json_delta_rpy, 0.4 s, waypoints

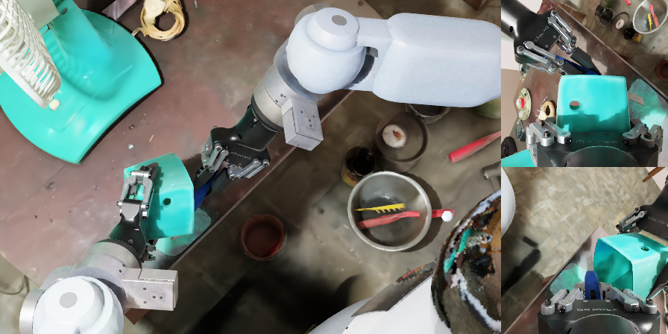R 400 45 133, 5 66 -75, 56 60 57, 21. L 430 99 146, 46 -58 -67, -53 43 -73, 91. Camera 76 201 1218, 27 -20 -94, -60 -80 0

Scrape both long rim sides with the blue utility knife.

{"right": {"position": {"x": 29.2, "y": -4.5, "z": -20.0}, "rotation": {"roll": 0.0, "pitch": 0.2, "yaw": -0.3}, "grip": 0.00}, "left": {"position": {"x": -0.4, "y": 0.0, "z": -0.1}, "rotation": {"roll": 0.0, "pitch": 0.2, "yaw": -0.2}, "grip": 0.48}}
